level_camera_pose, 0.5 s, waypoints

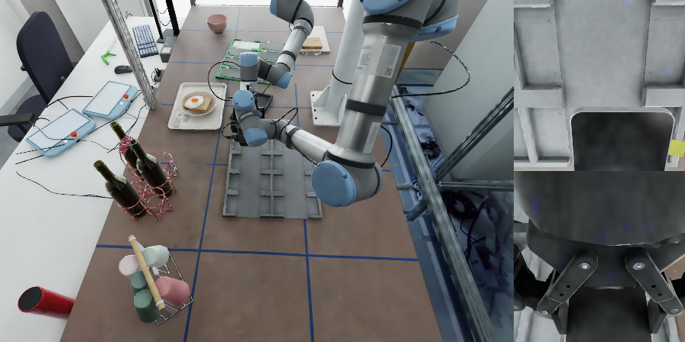R -43 909 886, -1 89 -46, -100 1 5, 76. L -45 909 850, 2 94 35, -100 0 5, 76. Camera 995, -1 82 58, 100 1 0
R489727472499589454400501505076 L489727463502594535400500505076

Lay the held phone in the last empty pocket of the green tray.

R489727472499589454400501504035 L489726462502594535400500505088
